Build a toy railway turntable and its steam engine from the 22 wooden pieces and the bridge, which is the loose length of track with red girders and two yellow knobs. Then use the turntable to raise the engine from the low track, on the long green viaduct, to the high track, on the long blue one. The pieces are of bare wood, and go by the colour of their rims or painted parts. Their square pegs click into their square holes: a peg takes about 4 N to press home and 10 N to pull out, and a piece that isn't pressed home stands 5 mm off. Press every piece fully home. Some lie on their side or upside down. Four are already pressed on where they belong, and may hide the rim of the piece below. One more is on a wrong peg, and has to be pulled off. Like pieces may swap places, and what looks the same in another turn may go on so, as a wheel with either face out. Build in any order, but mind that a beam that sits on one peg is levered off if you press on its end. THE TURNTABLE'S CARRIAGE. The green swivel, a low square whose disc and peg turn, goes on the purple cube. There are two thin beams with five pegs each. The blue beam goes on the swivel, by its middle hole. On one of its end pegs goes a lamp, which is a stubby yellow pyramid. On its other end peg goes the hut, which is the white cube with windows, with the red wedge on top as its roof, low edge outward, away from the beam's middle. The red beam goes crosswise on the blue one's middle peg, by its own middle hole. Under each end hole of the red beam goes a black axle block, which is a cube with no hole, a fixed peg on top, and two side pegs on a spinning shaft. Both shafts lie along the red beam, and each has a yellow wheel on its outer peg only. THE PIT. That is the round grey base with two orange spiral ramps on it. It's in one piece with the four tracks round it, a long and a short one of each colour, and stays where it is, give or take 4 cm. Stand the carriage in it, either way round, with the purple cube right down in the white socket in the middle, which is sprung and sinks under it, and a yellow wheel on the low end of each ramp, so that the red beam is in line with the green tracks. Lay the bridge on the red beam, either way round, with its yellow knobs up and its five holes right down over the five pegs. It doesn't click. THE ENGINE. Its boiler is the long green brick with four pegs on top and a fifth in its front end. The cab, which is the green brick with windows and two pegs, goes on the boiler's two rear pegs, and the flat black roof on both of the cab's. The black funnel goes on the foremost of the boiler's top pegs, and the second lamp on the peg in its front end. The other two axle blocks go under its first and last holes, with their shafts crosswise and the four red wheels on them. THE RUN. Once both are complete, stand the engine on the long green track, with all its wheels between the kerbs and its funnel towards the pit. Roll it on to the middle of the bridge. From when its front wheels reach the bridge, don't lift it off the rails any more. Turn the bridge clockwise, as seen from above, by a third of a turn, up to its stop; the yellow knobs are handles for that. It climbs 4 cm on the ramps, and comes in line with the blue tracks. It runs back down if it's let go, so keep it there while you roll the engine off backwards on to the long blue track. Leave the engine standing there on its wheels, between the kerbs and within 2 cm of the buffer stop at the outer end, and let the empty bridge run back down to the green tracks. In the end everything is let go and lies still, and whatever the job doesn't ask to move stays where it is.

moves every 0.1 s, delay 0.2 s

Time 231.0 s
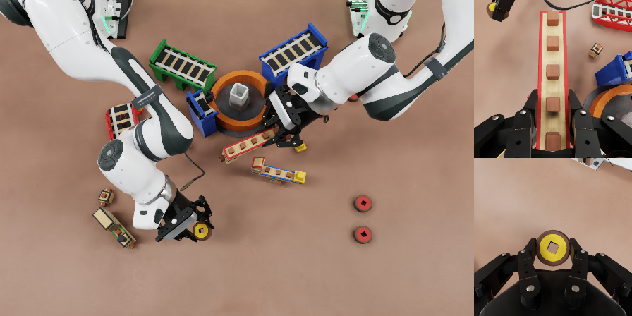C570 R473729283552580470424528441052e391637401 L509706339436575481453481586032e638616409

R488443542525494466490 L480506514514484517490
R490450542527493465490 L485505510510488513490
R494462544529492464490 L491503506507491508490
R497469545531492463490 L495502503505493506490
R506482545531491465490 L500501500503494504490
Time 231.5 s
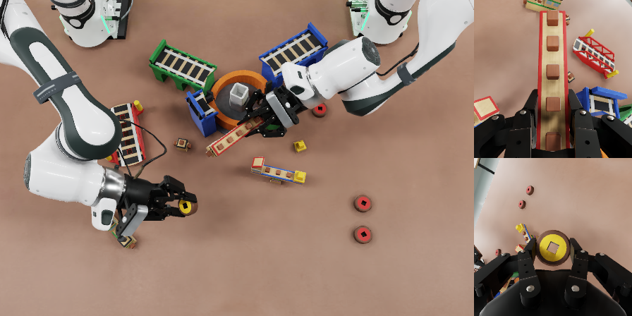C570 R467708297579561497446568451052e372626401 L499708346425563481445457572032e634619406

R514493543530491466490 L504500498501495502490
R523502535524493472490 L506501497500496501490
R529506527519496477490 L507501497500496501490
R529503517512499483490 L507501497500497501490
R527498511506501488490 L507500497500497501490
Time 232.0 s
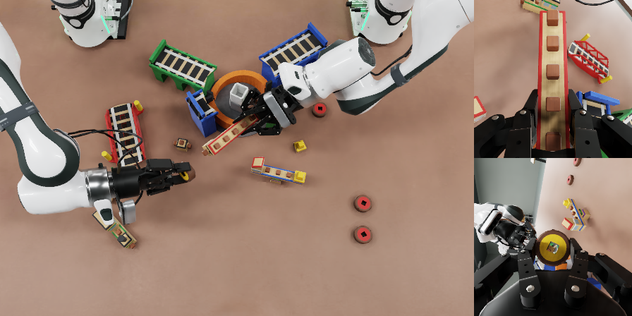C570 R469706318593525528481596479052e361632397 L497709347424562481445453569032e633620404

R520494505503503491490 L507501498
R515493502501503493490 L506501499
R510494497500504495490 L505501500
R507495494500505495490 L504500500
R505495492500505496490 L504499500
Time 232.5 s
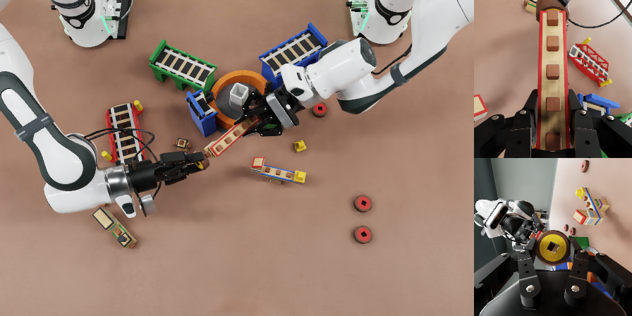C570 R475707324593517531487598485052e361636394 L498709347423560479443451566032e633620404

R504496492500505496490 L503499499
R503496492499505496490 L503498499
R503496491499505496490 L502498500
R503497493500504497490 L502498501
R501498496500502498490 L501499501
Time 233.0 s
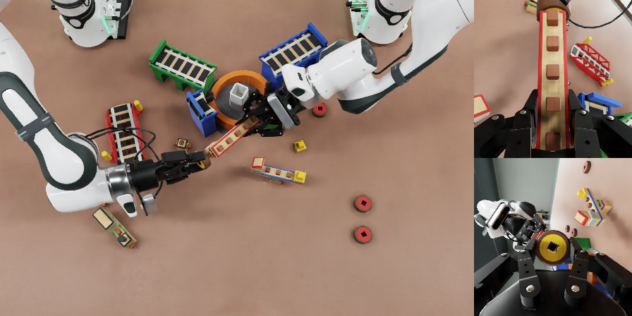C570 R476706324594516530489598485052e361636394 L498709346423560479444452567032e633620404

R500499497
hold
hold
hold
hold
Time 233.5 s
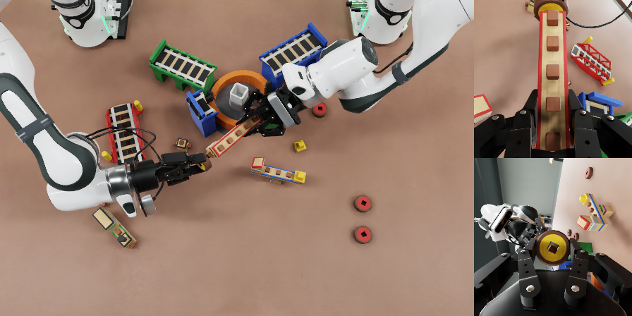C570 R477705323595513528491598485052e361636394 L499709346424561478443453568032e633619405

hold
hold
hold
hold
hold
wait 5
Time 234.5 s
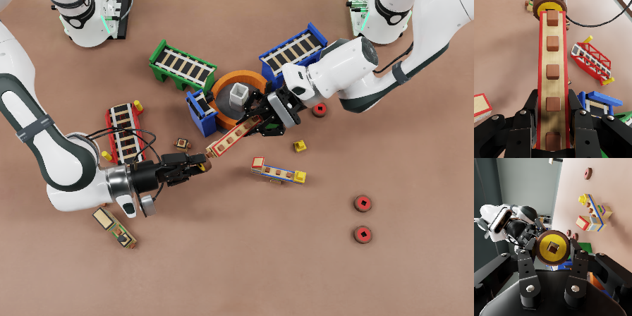C570 R477706322595514528490598484052e361636394 L499709347424561478443453567032e633619405

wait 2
R502501504501501500490
R504501507
R503501507
R502502507
R501502505
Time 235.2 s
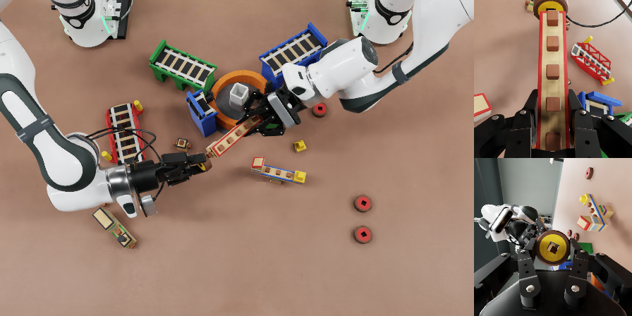C570 R477705323595513528491598485052e361636394 L499709347424561478443453567032e633619405

R500502504
R499501504
R499501503
R499501502
hold
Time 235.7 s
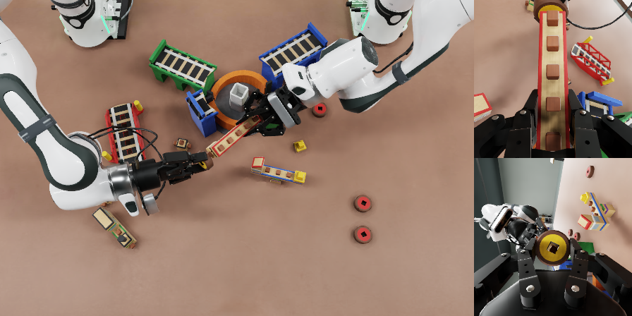C570 R478706324595513528491599486052e362636394 L499709347424561478443453567032e633619405

R498499500
R498499500
hold
hold
hold
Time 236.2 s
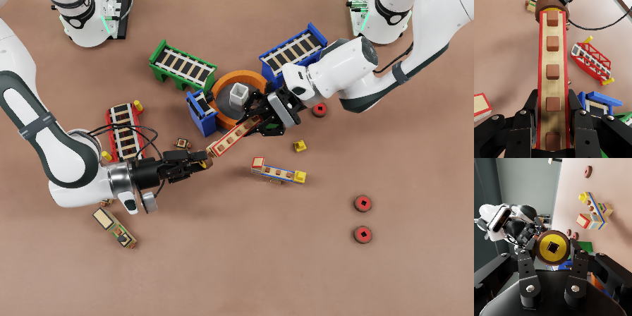C570 R477706324595514527490598485052e361635395 L499709347424561478443453567032e633619405

R502499500
R502500499
hold
hold
hold
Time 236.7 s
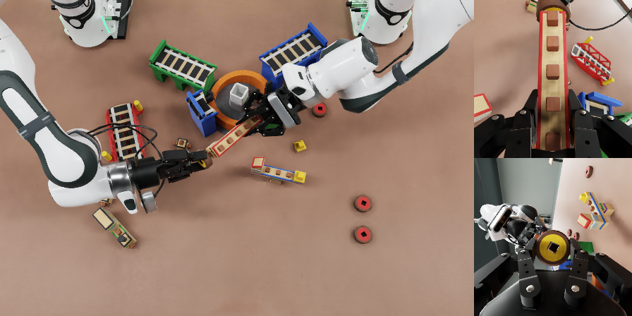C570 R477706325595513527490598485052e361635395 L499709346424561478443453567032e633619405

R501501499501500500490
R501502499
R501502499
R501502499
R501502499
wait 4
R501499498
R501499498
R501499498
hold
hold
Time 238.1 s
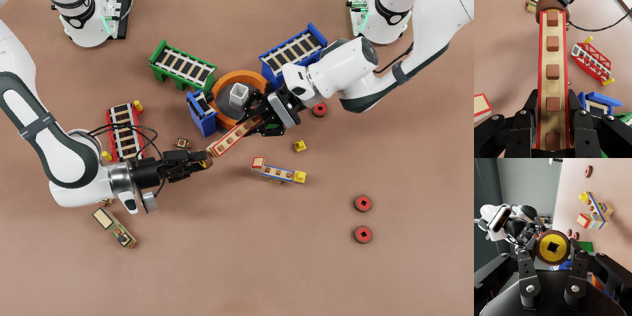C570 R477706325595513527490599486052e361635395 L499709346424561478443453567032e633619405

hold
hold
hold
hold
hold
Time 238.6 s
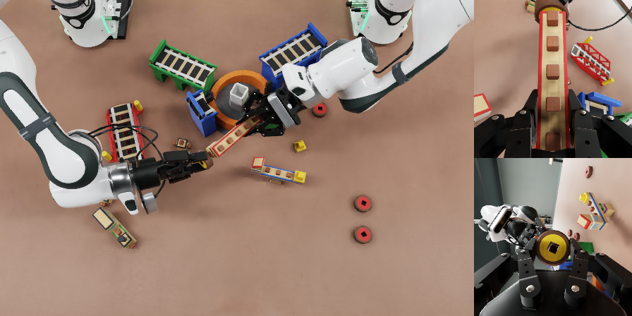C570 R478706324595513527490599486052e361635395 L499709346424561479443452567032e633619405

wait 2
R499500501501500501490
R499501502
R499501502
R500501502
R500501502
R500501502
R500501502
R500501503
R500501503
R500501503
R500501502
R500501502
R500501502
R500500502
R500500502
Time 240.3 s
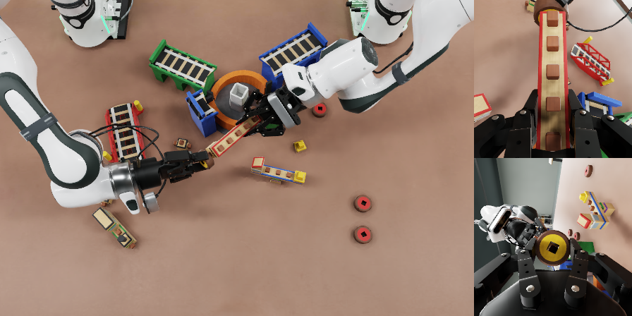C570 R478706324595513527490599487052e362635395 L499709346424561479443452567032e633619405

R500499502
R500499503
R500499503
R501499503
R501498503
R501498503
R501498503
R501498503
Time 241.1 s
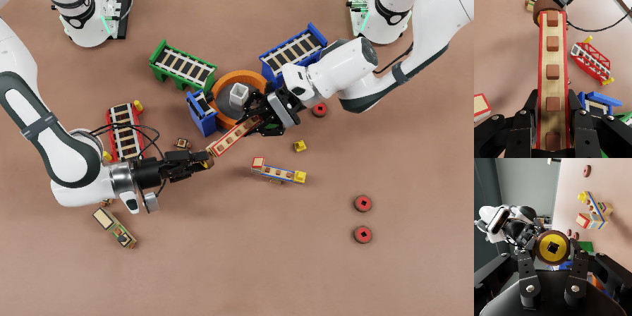C570 R478707325595514527489599487052e362635395 L499709347424561479443452567032e633619405

R501499503
R501499503
R501499503
R501499503
R501499502
R501499502
R502499502
R502499502
R501499502
R501499502
R501499502
R501499502
R501499503
R500498504
R499498504
R499497504
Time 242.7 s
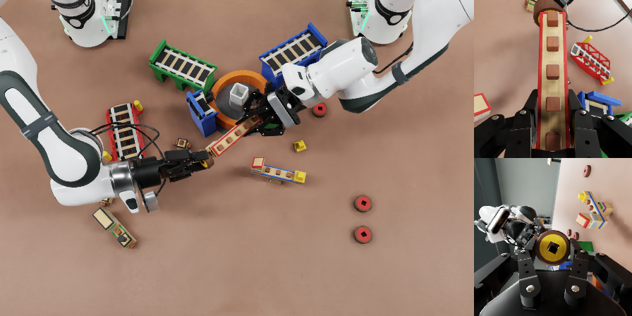C570 R478707325595514527489599487052e362634395 L499709347424561479443452567032e633619405

R499497504
R499497504 L500498498
R499497503 L500498498
R499497503 L501498498
R499496503 L501499498
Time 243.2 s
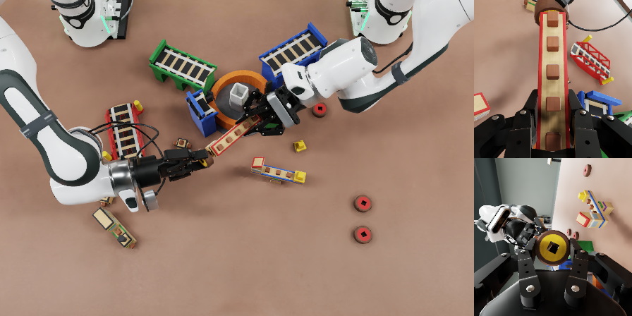C570 R478706326595514527489599487052e361634396 L498709347424561479443452567032e633619405

R499496504 L501499498
R500497503 L501499498
R501498502 L501499497
R502499500 L501499497
R503500500 L501499497
R503500500 L501499497
R503500500 L501499497
R503500500 L501499497
R503500500 L501499497
R503500500 L501499497
R503500500 L501499497
R503500499 L501499497
R503500499 L501499497
R503500499 L501499497
R503500499 L501499497
R503500499 L501499497
R503500499 L501499497
R503500499 L501499497
R502500500 L501499497
R501500500 L501499497
L501499497
R500500501 L501499497
L501499497
L501499497
R499500502 L501499497
R499500502 L501499497
R499500502 L501499497
R498500503 L501499497
R500500502 L501499497
R501500501 L501499497
R502499500 L501499497
R503499499 L501499497
R503499499 L501499497
R503499499 L501499497
R503499499 L501499497
R503499499 L501499497
R503499499 L501499497
R503499499 L501499497
R503499499 L501499497
R503499499 L501499497
R503499499 L501499497
R503499499 L501499497
R503499499 L501499497
R503499499 L501499497
R503499499 L501499497
R502498497 L501499497
R500498496 L501499497
R499498495 L501499497
R499498494 L501499497
R496497491 L501499497
R493496489 L501499497
R489496485 L501499498
R485496481 L501500498
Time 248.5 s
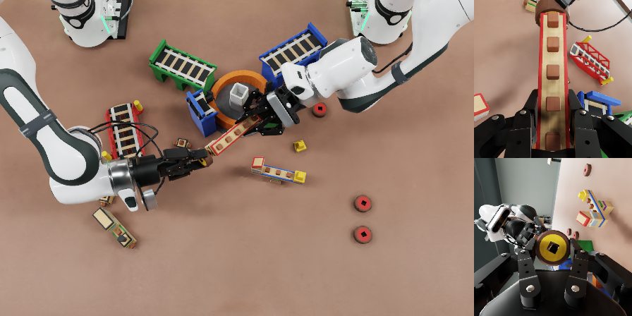C570 R477706326595514527489599487052e361633396 L498709347423561479444452567032e633619405

R482497479
R479500476 L501502502
R481503476 L500503505
R483505478 L499503508
R486506480 L499503508
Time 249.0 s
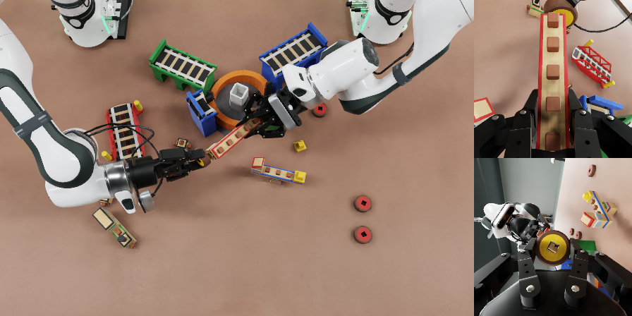C570 R475703324595512528492599486052e361634396 L499708345423560477443453567032e633619405

R487507482 L499503508
R488508482 L499503507
R488508482 L500502505
R489507484 L500501503
R492505487
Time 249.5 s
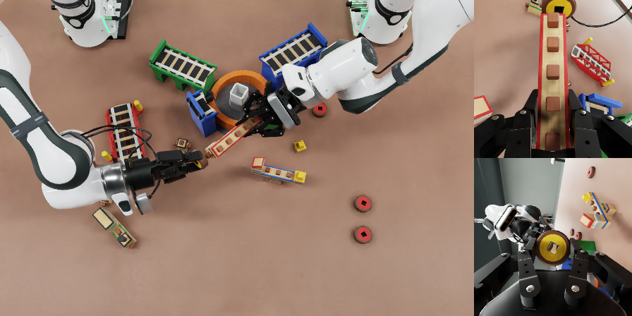C570 R474703322595513527491599487052e360634395 L498709346424561478443453567032e633619405

R496502492
R499500497
hold
R502498503
R502498503
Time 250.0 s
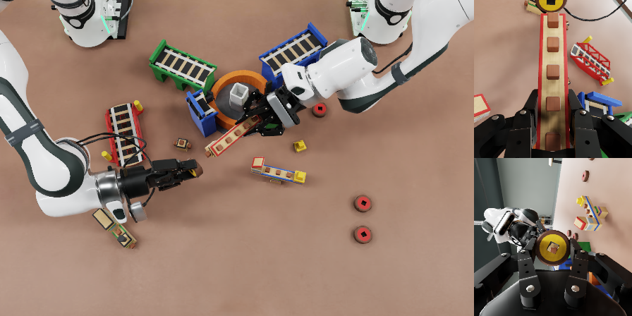C570 R471705319595513527490599488052e360637394 L498709347424561479443453567032e633619405

R502498503
R501499502
R501499502
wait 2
R501501503497499498490
R503502505493499494490
R504502507490498491490
R505503508489498488490
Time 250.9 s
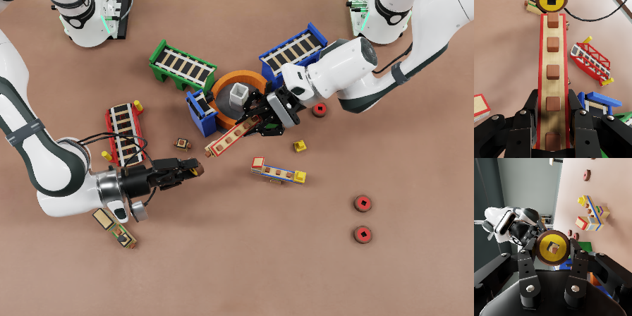C570 R472705319595513527491599487052e360637394 L498709347424561479443452567032e633619405

R505503508489499485490
R505503506490499484490
R504502505490500483490
R504500503490500482490
R504498501490501481490
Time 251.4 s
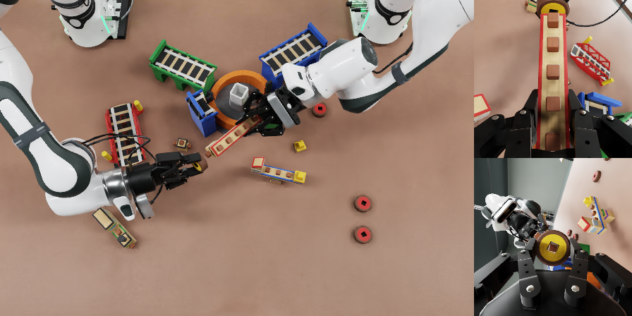C570 R474707324595507531502596472052e359640392 L498709347424561479443452567032e633619405

R504496500490501481490
R505495497493502485490
R505495496496503488490
R504494494498503491490
R503493494499503492490
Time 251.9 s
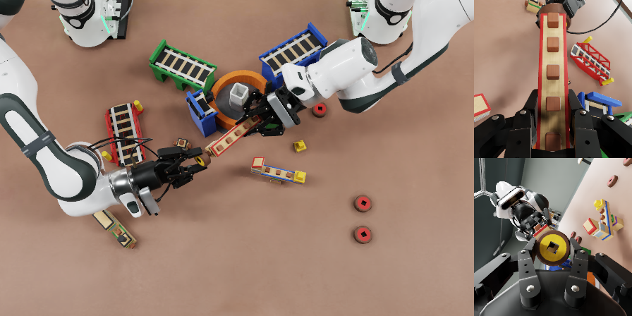C570 R476708327594499533514592463052e358645391 L498709347424561479443452567032e633619405

R503493494500503493490
R503493495500503493490
R502494495500503493490
R502494495500503493490
R502496495501503494490
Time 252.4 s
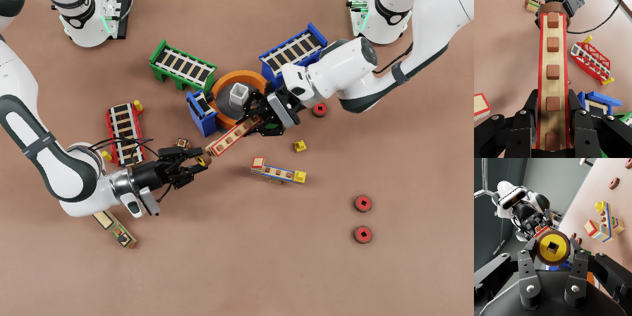C570 R476707327594498533516591462052e358646390 L499709347424561479443452567032e633619405

R500498495501502496490
R499499496
R499499497
R499498498
hold
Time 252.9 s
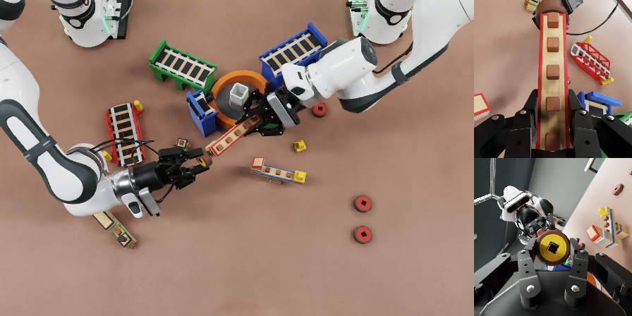C570 R477707326595492531520590462052e358647390 L498709347424561479443452567032e633619405

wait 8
R500501502
R500501502501500501490
R500501502
R500501502
R500501502
R500501502
hold
hold
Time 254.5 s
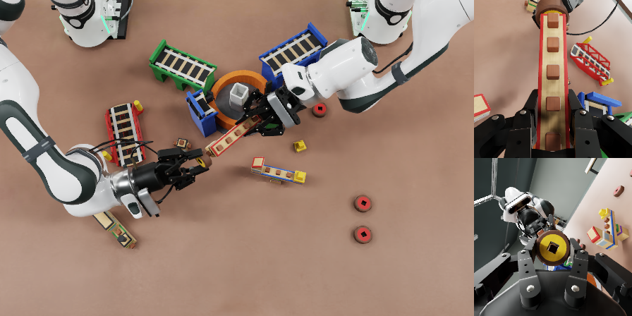C570 R477706325595491531521590462052e357648390 L498709347424561479443452567032e633619405

hold
hold
hold
hold
hold
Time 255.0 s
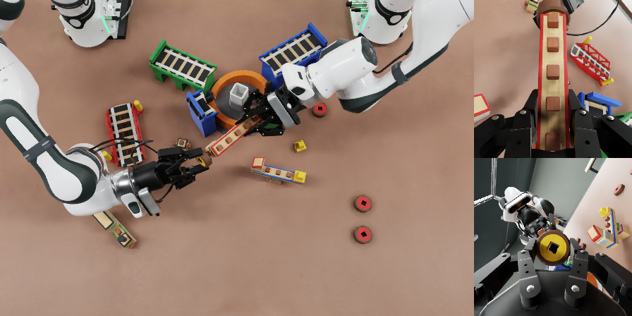C570 R477706326595492531520590462052e357647390 L498709347424561479443452567032e633619405

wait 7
R501500500
hold
R501500501
hold
hold
R501500501
R501500501
hold
R501500501
hold
hold
R501500501
hold
hold
hold
R501500501
hold
hold
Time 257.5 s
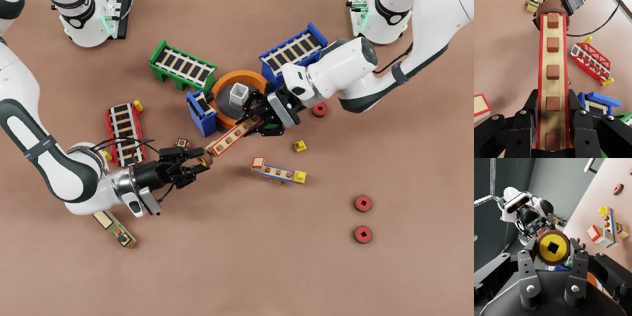C570 R477706326595492531520591462052e357647390 L499709347424561479443452567032e633619405

R501500501
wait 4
R502500502501501499490
R504501504501502498490
R504501505
R503501504
R501499504
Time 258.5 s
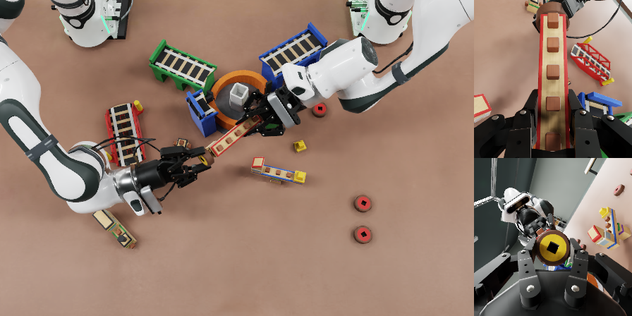C570 R478707327595491529520591463052e358647390 L499709346424561478443453567032e633619405

R501498504 L499498500
R501498504 L499498500
R501498504 L499498500
R501498504 L499498500
R502499504 L499498500
R502499504
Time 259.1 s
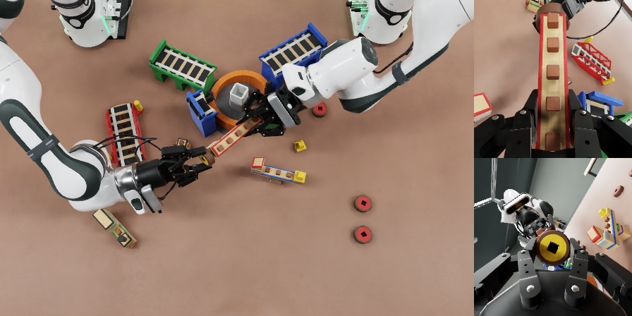C570 R479707327595491528520591463052e357647390 L499709347424561478443453567032e633619405

R503499503
R503500503
R503500503
R502500502
R502500502
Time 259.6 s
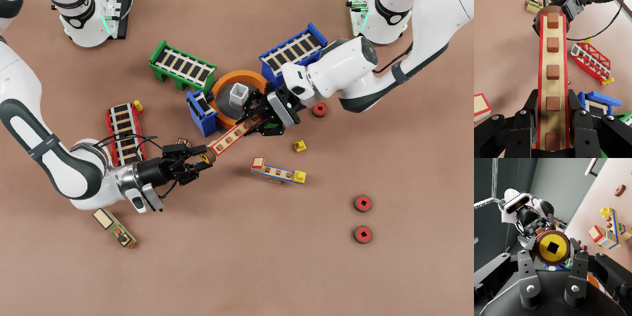C570 R479707328595490528520590462052e357646390 L499709347424561478443453567032e633619405

R503500502
R503500502
R501500501
R499499499500499501490
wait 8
R499501500500498501526
R499501500499498502526
R499501500499498501526
R499502498499499502518
R490505494499500501505 L500502502
